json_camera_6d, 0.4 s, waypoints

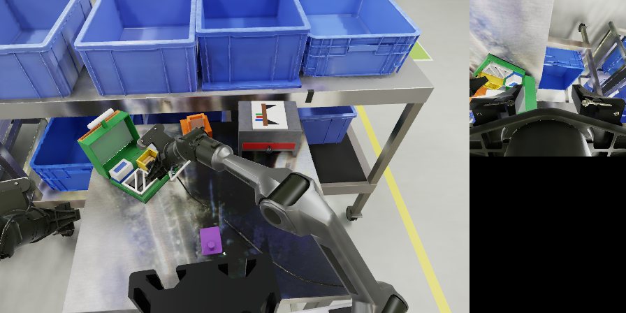R -211 17 880, -54 20 81, -53 67 -52, 56. L -389 129 653, -17 3 99, -97 19 -17, 74. Camera 739, 0 -66 -76
{"right": {"position": [-0.211, 0.017, 0.880], "rotation": [0.649, 0.717, 0.254, -0.532, 0.666, -0.522], "gripper": 0.056}, "left": {"position": [-0.389, 0.129, 0.653], "rotation": [0.194, 0.981, 0.000, -0.967, 0.191, -0.170], "gripper": 0.074}}

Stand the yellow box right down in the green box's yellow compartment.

{"right": {"position": [-0.207, 0.022, 0.886], "rotation": [0.660, 0.715, 0.228, -0.535, 0.662, -0.525], "gripper": 0.015}, "left": {"position": [-0.390, 0.129, 0.653], "rotation": [0.187, 0.982, 0.003, -0.969, 0.185, -0.167], "gripper": 0.074}}
